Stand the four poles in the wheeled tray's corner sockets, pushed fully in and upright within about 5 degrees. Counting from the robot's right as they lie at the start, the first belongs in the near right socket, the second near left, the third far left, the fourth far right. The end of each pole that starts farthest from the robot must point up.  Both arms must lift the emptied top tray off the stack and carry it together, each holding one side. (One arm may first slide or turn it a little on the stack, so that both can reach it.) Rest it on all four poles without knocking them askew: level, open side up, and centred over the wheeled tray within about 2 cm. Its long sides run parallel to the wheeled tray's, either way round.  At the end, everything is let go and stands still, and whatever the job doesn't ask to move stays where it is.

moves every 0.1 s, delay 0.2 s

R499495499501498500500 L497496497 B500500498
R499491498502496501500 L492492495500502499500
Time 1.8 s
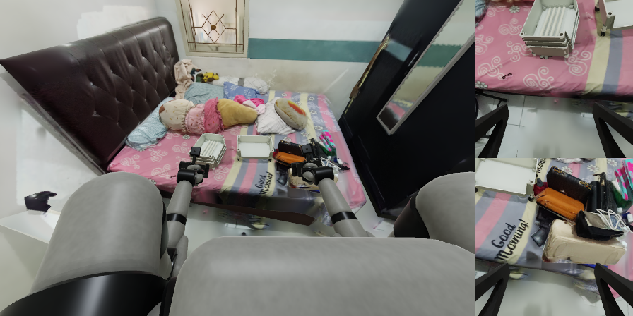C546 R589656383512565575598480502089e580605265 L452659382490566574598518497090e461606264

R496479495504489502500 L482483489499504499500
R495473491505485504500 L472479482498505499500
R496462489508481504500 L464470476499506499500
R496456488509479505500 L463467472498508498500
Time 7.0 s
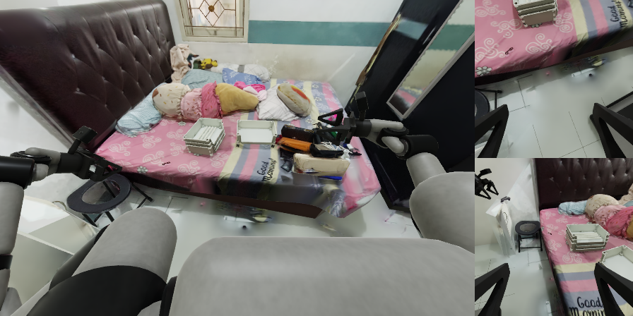C547 R565582366409516538538501592089e601588258 L386607341530573561589500455090e412582234

R499523500e502526499 L500523500e498524500
R500524500e501526499 L499522501e498524500
R500523500e501524499 L500525500e499523500
R500521500e502523499 L500523499e499523499
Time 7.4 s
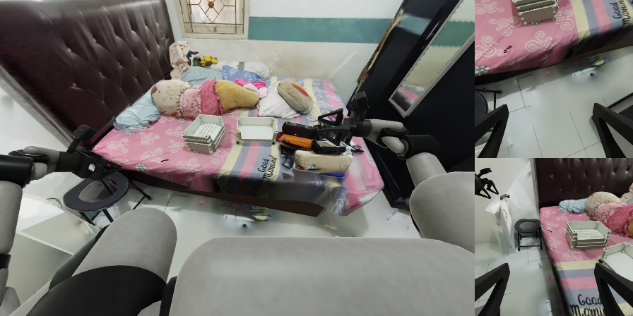C547 R569581367408516537537501593089e606586259 L391605340530573561590500456090e418580233

R500522500e502525499 L499523499e498524499
R500523501e501525499 L499523500e499524500
R500521501e502524499 L500523500e498523500
R500522500e502526499 L500523500e498524500
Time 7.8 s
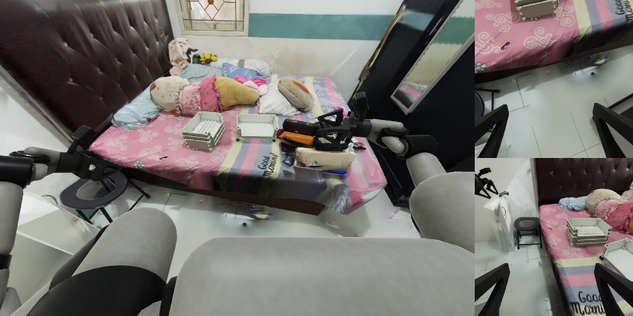C547 R569585370408516536537500593089e606591262 L391610342530573561590499457090e418585235

R499523500e501526499 L499522501e498524500
R500523500e501524499 L499524500e499523500
R500522500e502523499 L500523499e499523500
R500523500e502525499 L499523499e498524499
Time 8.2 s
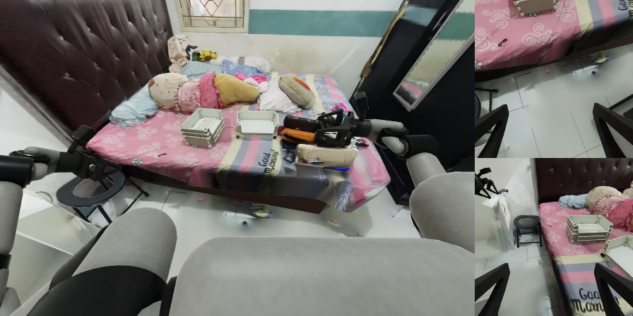C546 R567583369408516537537501593089e604589260 L389608341530573561590500456090e416583235

R500523500e501525499 L499523500e499524500
R500521501e502524499 L501523500e498523500
R499523500e502526499 L500523501e497524500
R500523500e501525499 L499522501e498524500
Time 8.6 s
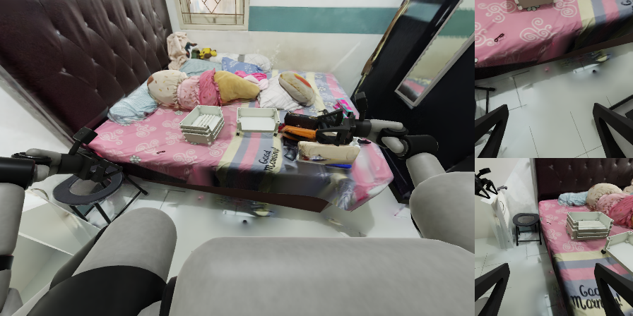C546 R573585368409516537538501593089e609590260 L394609343531573561589500455090e421584236

R500523500e501524499 L499524500e500523500
R500521501e501523499 L500523499e499523500
R500522501e502525499 L499523500e498524500
R500523500e501525499 L499522500e499523500
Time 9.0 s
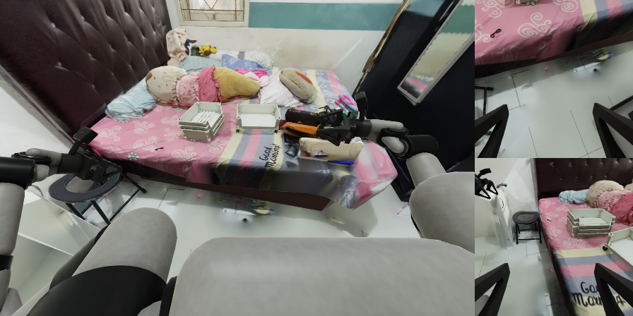C546 R569581372409516538538501592089e605587263 L391606347531573561589500455090e417581240

R500522501e500523499 L500524499e500523500
R500515501e501517499 L500517500e499516500
R500511500e501513499 L500511500e498511500
R500507500e501508499 L499506500e499507500
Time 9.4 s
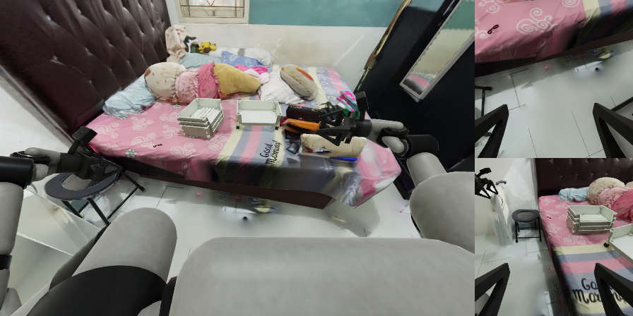C546 R571580369408516537538501593089e607585261 L392605343530573561590500456090e419579236

R499505500e502507499 L500505500e498506500
R499504500e502507499 L500506500e498506500
R500504500e502508499 L500505500e498506500
R500505500e502509499 L500505501e497506500
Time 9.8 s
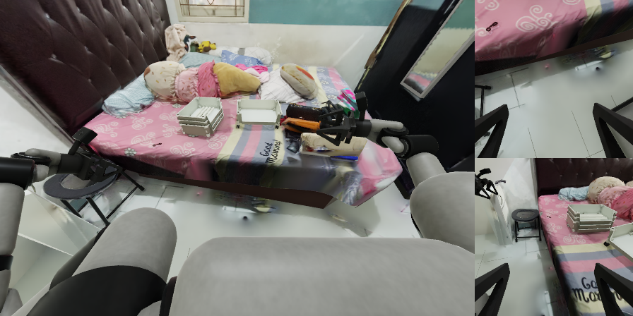C546 R570584370408516537537500593089e607590262 L392610342530573561590499457090e420584236

R500507500e501508499 L499505501e498506500
R500505500e501506499 L499506500e500505500
R500504501e501505499 L499505500e500505500
R500504501e501505499 L500506500e499505500
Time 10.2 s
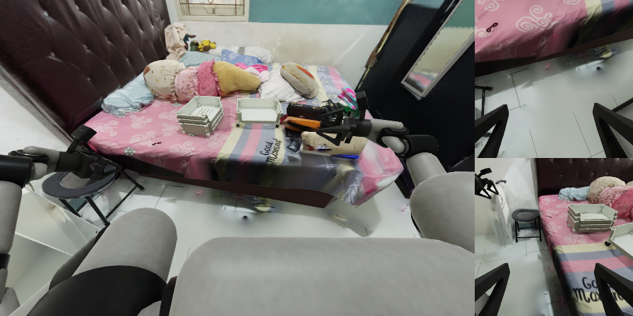C546 R572580366409515539540501592089e606586257 L393604344532573560588500453090e417580237

R500505501e501506499 L499506499e499505499
R500504500e502506499 L499505500e499506500
R500504500e502507499 L499505500e498506500
R500503500e502507499 L500504500e498505500
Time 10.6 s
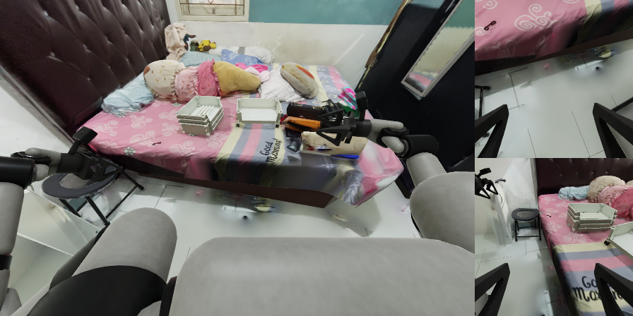C546 R572580366409516539540500592089e606586257 L393606344531573560589500454090e417580237

R500503500e502507499 L500502500e497504500
R500503500e503506499 L500502500e497504500
R500503500e503506499 L500502500e497504500
R500504500e502505499 L499502501e498504500
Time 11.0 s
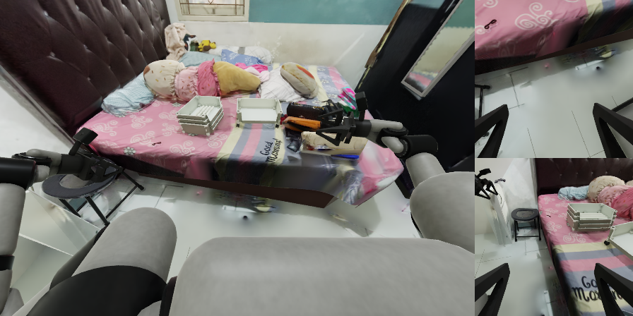C546 R572581366409515539540500592089e605587257 L393606344532573560589500454090e417581237

L500504500
hold
hold
hold
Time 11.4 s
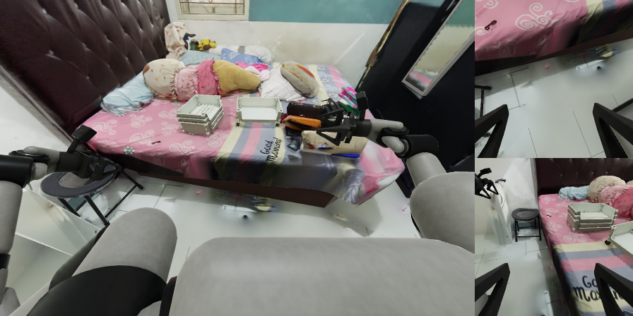C546 R568581365408515537538500593089e604587256 L389606338530573561590500456090e416581231

B505501499
B510501498
B515502497
B518502496
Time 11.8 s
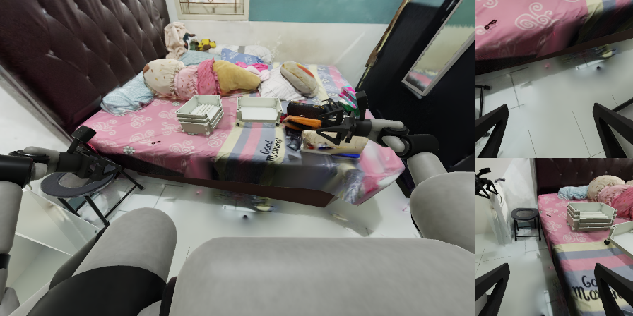C546 R568581365409516537538500593089e605587257 L389606338530573561590500456090e416581232

B520503496
B520503496
B520503496
B520503496
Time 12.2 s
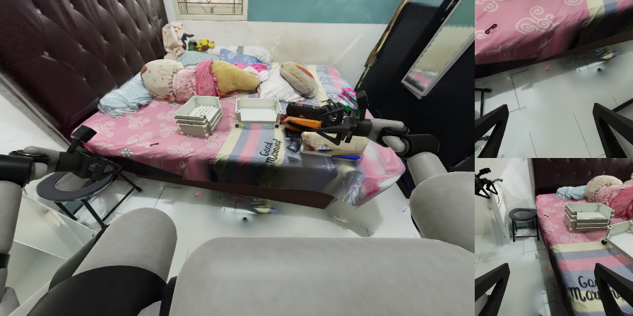C546 R568582368409516539539500592089e604588259 L389606344531573560589500455090e415582237

B519503496
B519503496
B519503496
B519503496
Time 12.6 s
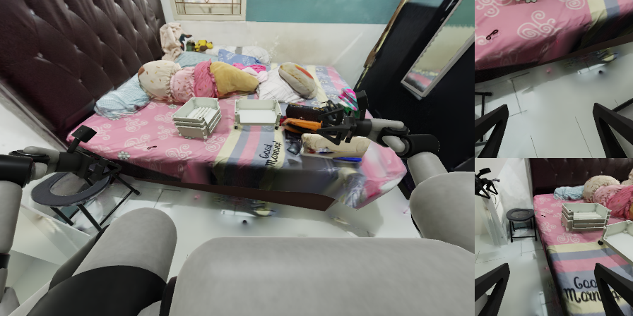C546 R569580370409516538538500592089e606586262 L391605344530573561590500456090e417580237

B520504496
B520504496
B520504496
B520503496
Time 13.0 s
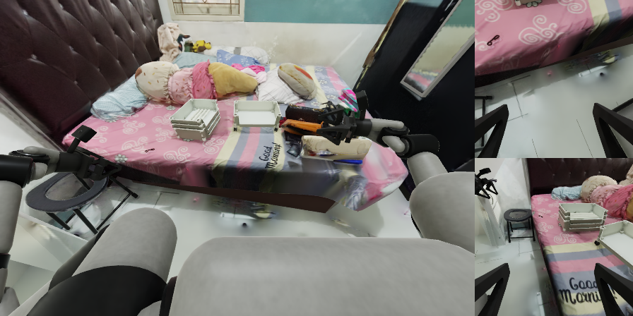C546 R571579367409516539539500592089e606585258 L392604343531573560589500455090e417579236

B519503496
B519503496
B519503496
B519503496
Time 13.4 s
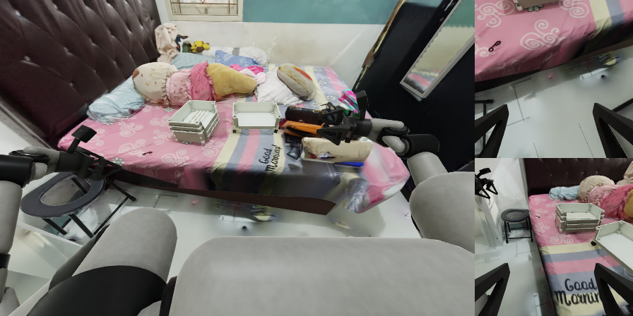C546 R569580368409516538539500592089e604587259 L390605343531573561589500455090e416580236

B520503496
B520503496
B520503496
B520503496
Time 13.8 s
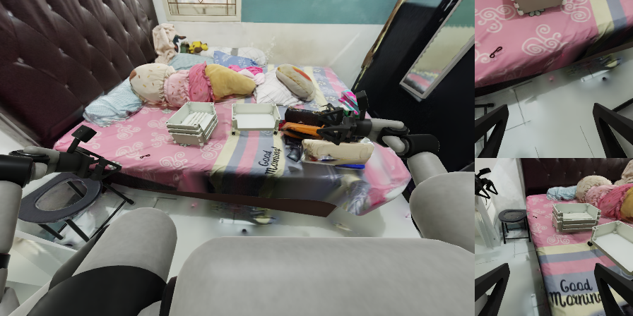C546 R571578370409516538539500592089e606585261 L392603345531573561589500455090e417578238

B519503496
B519503496
B519504496
B519504496
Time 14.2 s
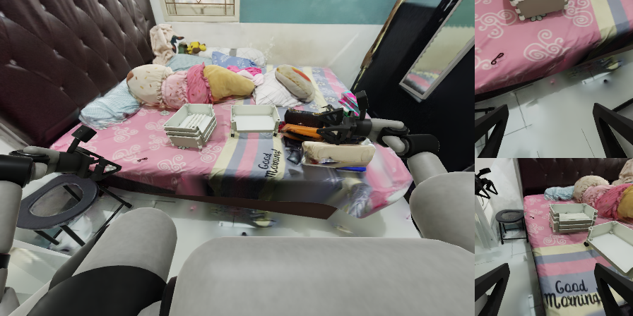C546 R569578372409516539539500592089e604584263 L390602348531573560589500455090e415578241

B520504496
B520503496
B520503496
B520503496
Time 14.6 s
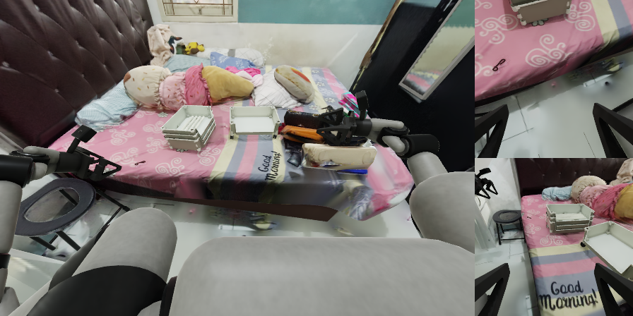C546 R572580369408516537537500593089e610586260 L394604341530573561590500457090e421580235

B519503496
B519503496
B519503496
B519503496
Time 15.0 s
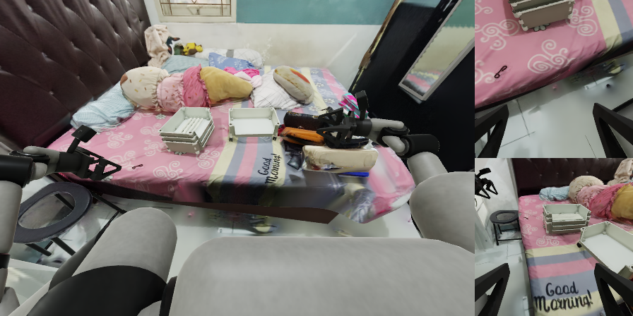C546 R571579370409516538538500592089e607585262 L392603344530573561590500456090e418579238

B520503496
B520504496
B520504496
B520504496
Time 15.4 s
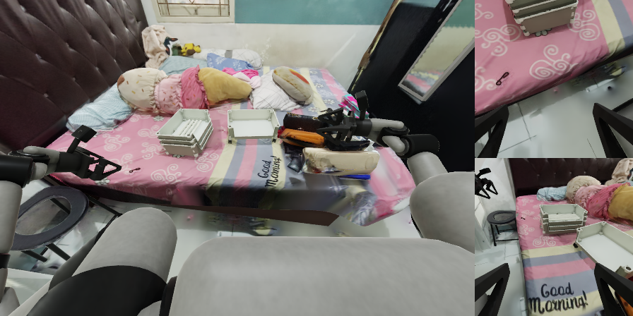C546 R571578371409516538539500592089e606584262 L392603346530573561589500455090e418578239

B519503496
B519503496
B519503496
B519503496
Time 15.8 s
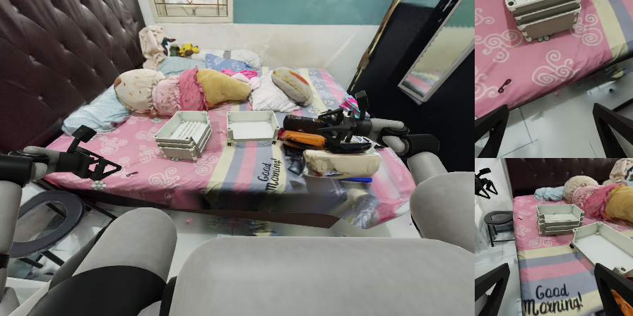C545 R568579370409516539539500592089e603585261 L389604346531573560589500455090e414579239

B520503496
B520503496
B520503496
B519503496
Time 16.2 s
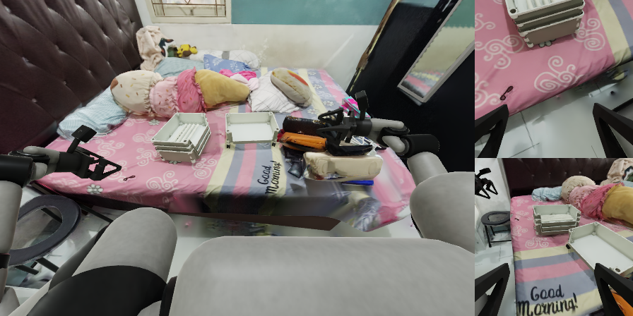C546 R570578370409516538539500592089e606584262 L391603346531573561589500455090e417578239

B519504496
B519504496
B519504496
B520503496
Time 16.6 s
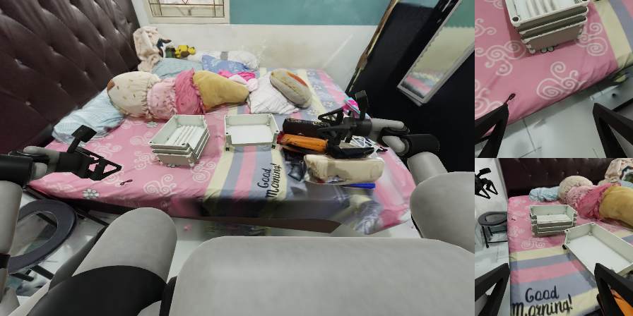C546 R569580370409516538539500592089e604586261 L390604345531573561589500455090e415579238

B520503496
B520503496
B520503496
B519503496
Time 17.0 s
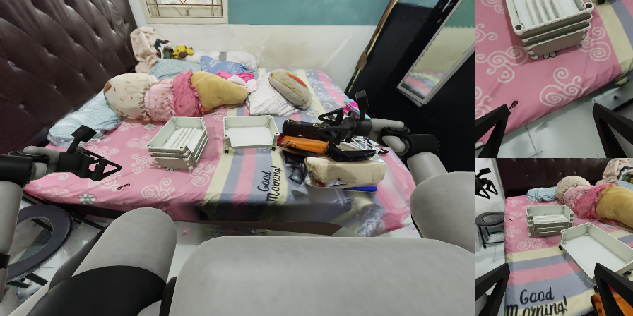C547 R569581369409516539539500592089e604587260 L390606346531573560589500455090e415581239

B519503496
B519503496
B519503496
B520503496
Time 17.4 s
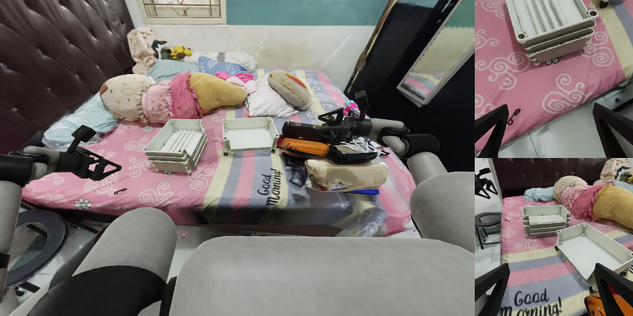C546 R570580367409516539540500592089e604586258 L391604345531573560589500454090e415579238

B520503496
B520503496
B519503496
B519503496
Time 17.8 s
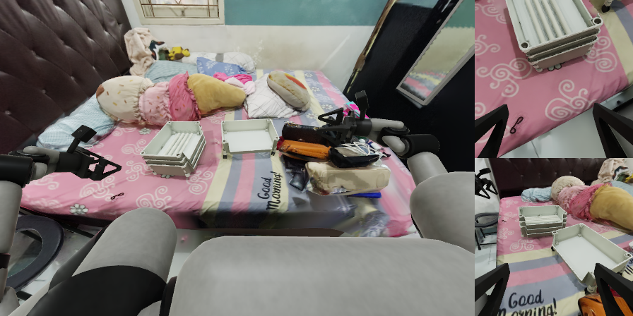C546 R570582367409516538538500592089e607589258 L392607341530573561590500456090e418582234

B519503496
B519503496
B520503496
B520503496
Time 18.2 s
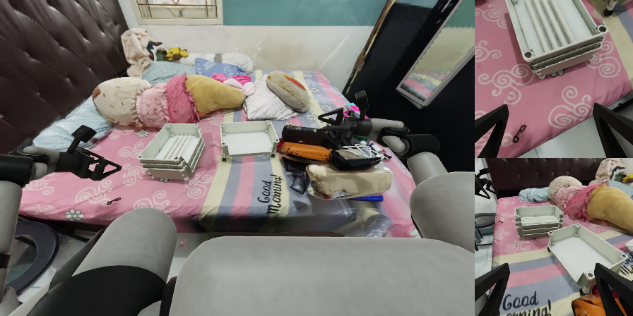C547 R569578363409516539539500592089e604585254 L390603339531573560589500455090e416578232

B520503496
B520503496
B519502496
B519502496
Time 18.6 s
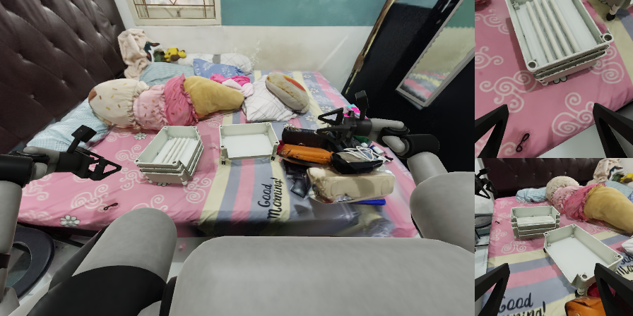C546 R570581370409516538538500592089e606587262 L392605345530573561590500456090e418581238

B519502496
B519502496
B520502496
B520502496
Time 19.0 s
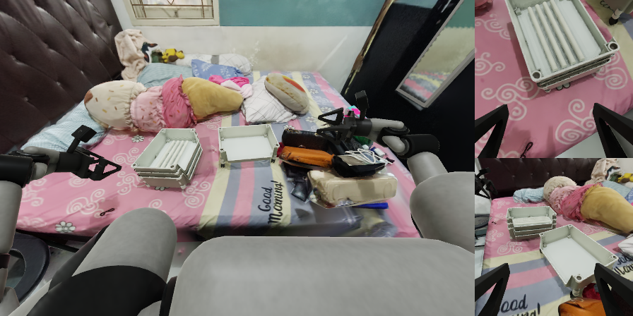C546 R569580369410516540540500592089e603586260 L390604347531573560589500454090e414580240

B520502496
B520502496
B520501496
B519501496
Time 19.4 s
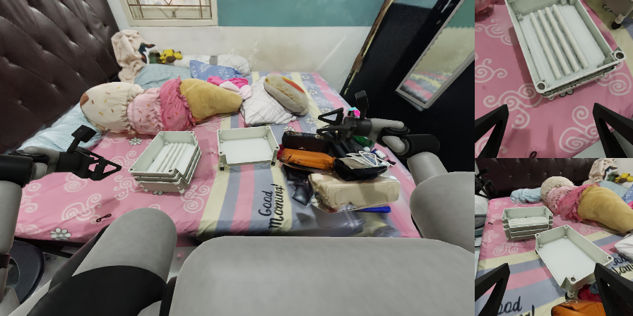C547 R575579369409516539539500592089e611585260 L396604345531573560589500455090e422579238

B519501496
B519501496
B520501496
B520501496
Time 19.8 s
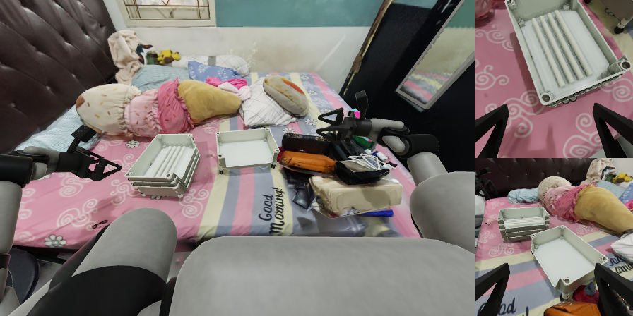C546 R571584368409516539539500592089e606590259 L392609344531573561589500455090e418584237

B520502496
B520502496
B520502496
B520501496
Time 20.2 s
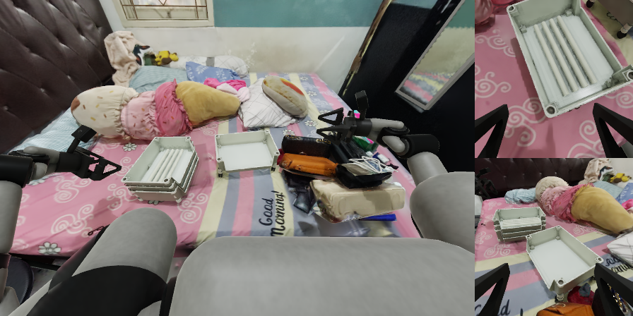C546 R569579367409516539539500592089e605586259 L390604343531573561589500455090e416579236

B520501496
B520501496
B519501496
B519502496
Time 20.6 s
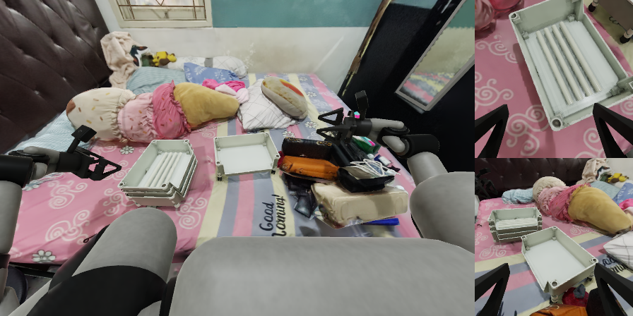C546 R568577366409516538538500592089e604583258 L390601341530573561590500456090e416577234

B519502496
B518501497
B517500498
B516500499
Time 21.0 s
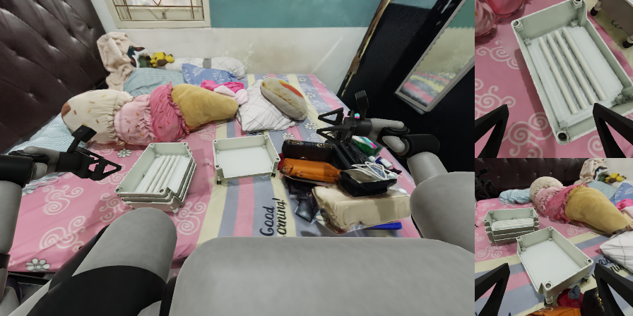C546 R567584372409516538538500592089e604590263 L389608346530573561590500456090e415584239

B512499500
B508499500
hold
hold
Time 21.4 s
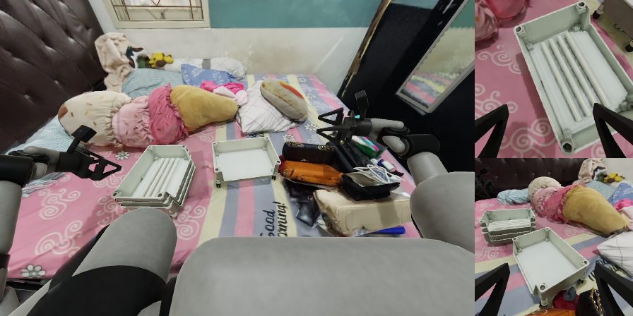C546 R572580367409516539539500592089e607586258 L393605343531573560589500455090e418580235

hold
hold
L503502504500500500460
L506504509499499501460
L514511520496495501460
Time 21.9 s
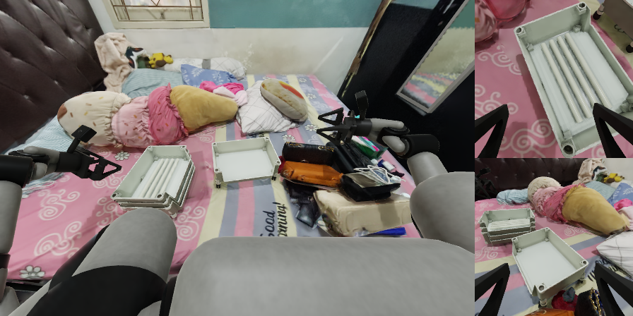C546 R572580366409516539539500592089e607586257 L392605342530574561589500455075e418580236

L521513530496493502470
L527516540494491503486
L527520544493487503500
L525522539493486502500
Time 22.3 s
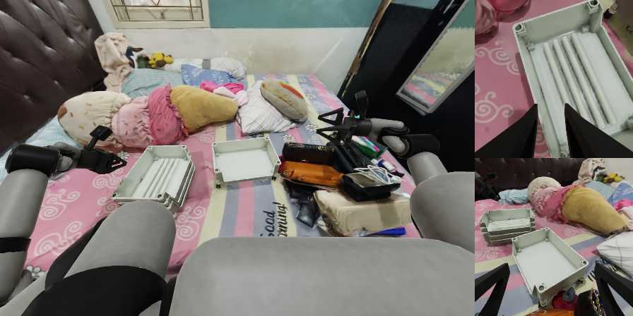C546 R572580366409516539539500592089e607586257 L400614354519581556595500468023e418579247

L517521533493485502500
L508521521494487502500
L507518514495490500500
L502512507497492500500
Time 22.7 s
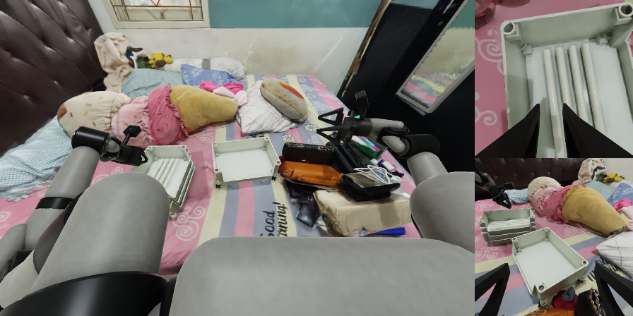C546 R572580366409516539539500592089e607586257 L408623364509586550599499484024e421580260

L504511503498495500500
L503505502
L502504500
L501503500
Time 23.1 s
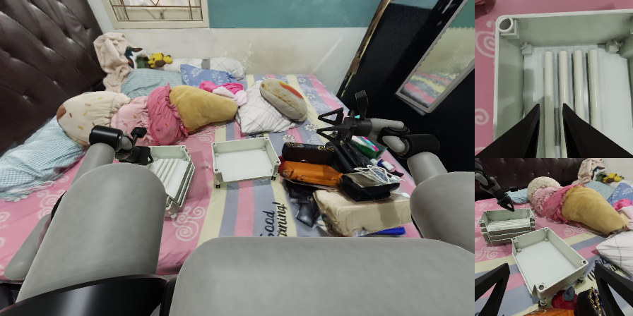C546 R572580366409516539539500592089e607586257 L408627365504588548600500492024e424583265

L501503500
L501503500
L502503500
L502502500
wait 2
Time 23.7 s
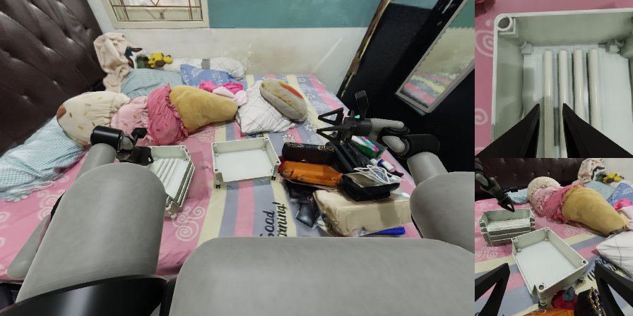C546 R572580366409516539539500592089e607586257 L408627365504588548600500492024e425582266

hold
L498512496492500500500
L497522491484500500500
L495523488481500501500
L492515491482500502500
L494512492483499501500
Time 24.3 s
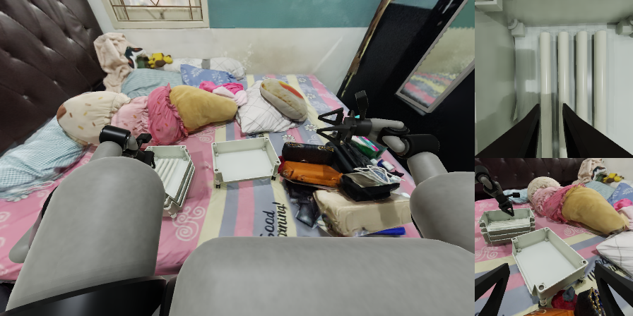C546 R572580366409516539539500592089e607586257 L408636361503595530600499492024e424577271

L496509493486499501500
L499504497491500500500
L502505498494500499500
L500507497495500499500e504487512
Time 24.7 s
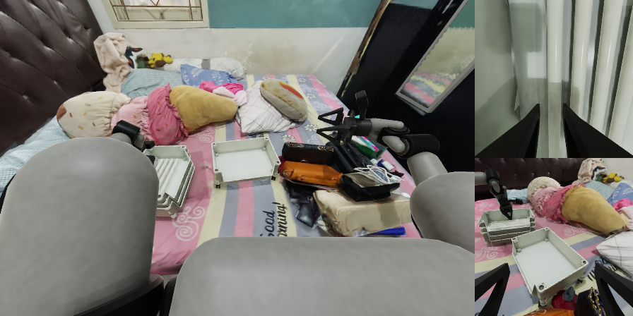C546 R572580366409516539539500592089e607586257 L406641357501600509600500492024e426568281

L501507497496500499500e504488511
L501502501
L501501503500500500500
L501505500498501500500
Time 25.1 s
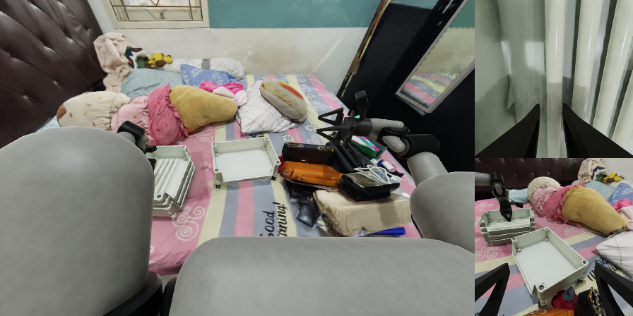C546 R572580366409516539539500592089e607586257 L405644355500600502600500493024e427564285

L502508498496501499500
L503506499
L502501503500500499477
L502501503500501499477e502496503
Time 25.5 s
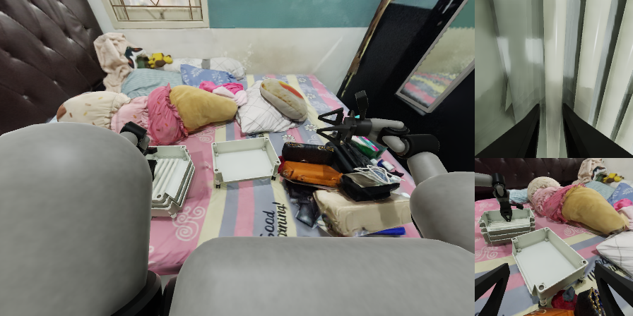C546 R572580366409516539539500592089e607586257 L405646354500600497600500494024e429563287

L502501503501501499487
L503501502501500499487
L503501502501500499487
L501500502
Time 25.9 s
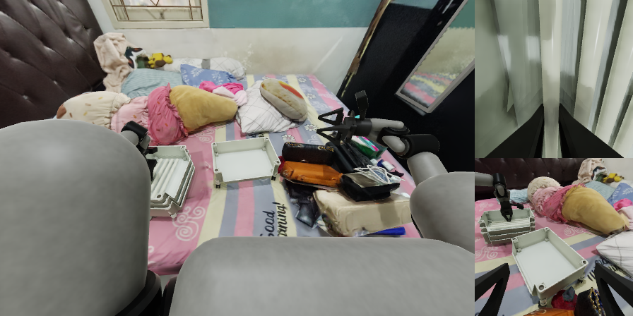C546 R572580366409516539539500592089e607586257 L405645354499600497600501492014e430562288

hold
hold
hold
hold
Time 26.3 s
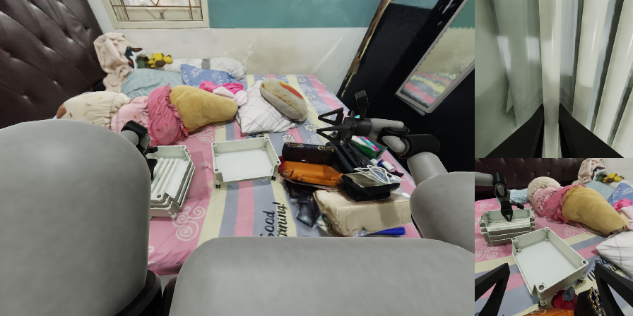C546 R572580366409516539539500592089e607586257 L406645355500600498600500493014e430562288

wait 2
L500496500503500500490
L500491500505500500490
L496482496509500500490
L495477493512499500490
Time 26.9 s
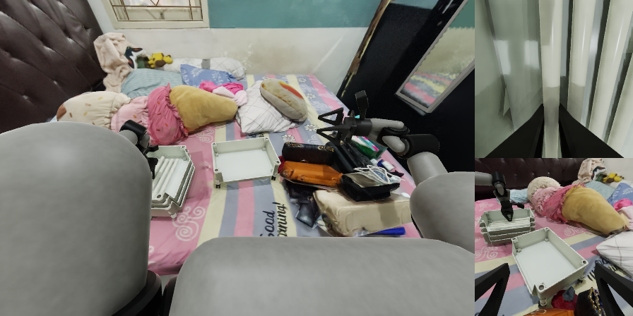C546 R572580366409516539539500592089e607586257 L407643357501600503600499492014e427563284

L505472498511503502490
L520474503509507502490e488502480
L541475516511511500490e495503490
L543473524513511502490
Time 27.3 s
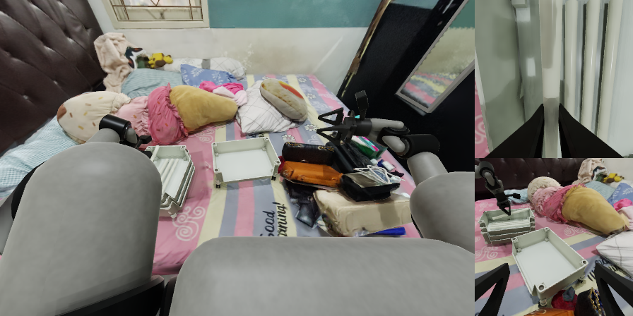C546 R571580366409516538539500592089e607586258 L411631358503598521599500487014e420567274

L548477528514510501490
L555482528514511498490
L557484527513510497490e509509507
L555483528513509498490e509505511
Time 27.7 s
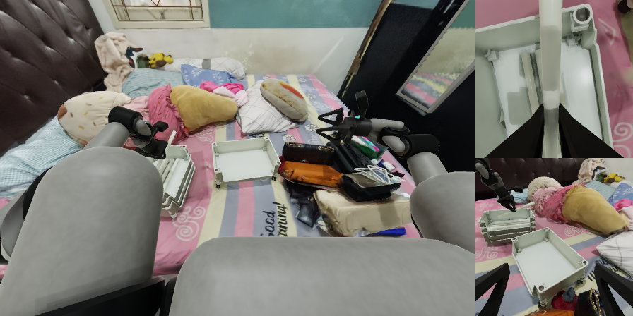C546 R572580366409516539539500592089e607586257 L432619370507591541596505471014e421570273

L557484528513509497490
L557480530514509497490
L558483528513509497490
L558484528513508497490
